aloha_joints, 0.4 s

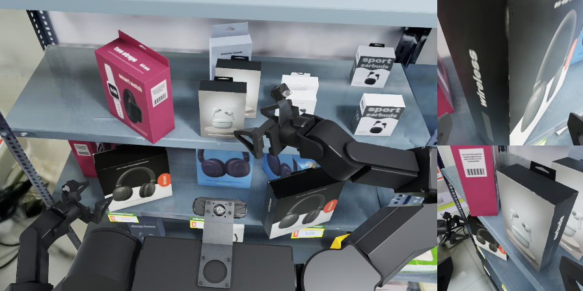R joints -100 49 64 -140 -111 -41 39, 329 -54 526, 54 77 -34, 81 -59 -5, 94. L joints -14 -37 24 91 41 -47 -17, 371 396 140, 85 -47 -25, -48 -88 -1, 98. Camera -257 -20 1124, 65 4 -76, 7 -100 0
[-0.245, -0.651, 0.424, 1.583, 0.707, -0.826, -0.288, 0.98, -1.749, 0.861, 1.110, -2.438, -1.932, -0.721, 0.678, 0.94]

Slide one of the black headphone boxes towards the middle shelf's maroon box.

[-0.334, -0.428, 0.476, 1.751, 0.551, -0.641, -0.275, 0.99, -1.551, 1.090, 1.098, -2.523, -1.958, -0.630, 0.555, 0.96]
